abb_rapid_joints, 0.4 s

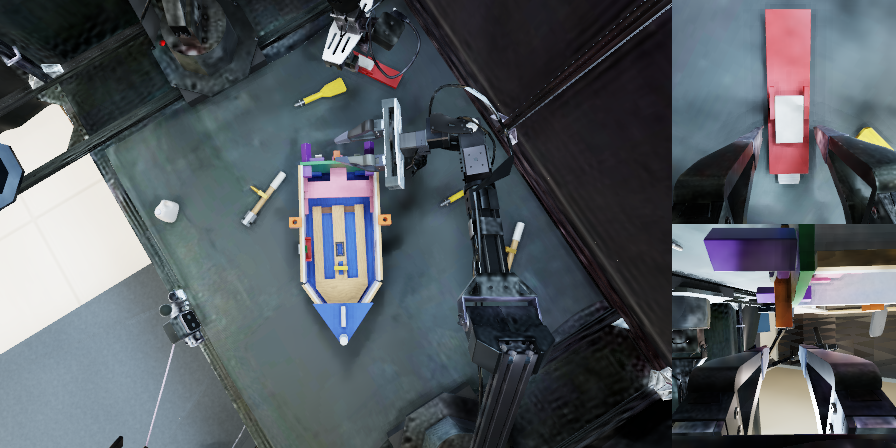R joints -32 52 -35 72 86 74, 108 112 134, -82 46 -33, -50 -87 3, 26. L joints 61 2 50 -22 22 46, 260 286 22, 18 -29 -94, -84 -55 0, 39. Camera -4 -55 863, 5 8 -100, 85 -52 0
T_ROB_R: MoveAbsJ [-31.7,51.7,-34.6,71.6,85.8,74.2], vmax, fine, tool0;
T_ROB_R: g_MoveTo 25.6;
T_ROB_L: MoveAbsJ [60.7,1.6,49.6,-22.4,22.3,45.6], vmax, fine, tool0;
T_ROB_L: g_MoveTo 39.1;

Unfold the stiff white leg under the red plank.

T_ROB_R: g_MoveTo 26.3;
T_ROB_L: MoveAbsJ [60.9,1.6,49.6,-22.8,22.5,46.5], vmax, fine, tool0;
T_ROB_L: g_MoveTo 0.0;
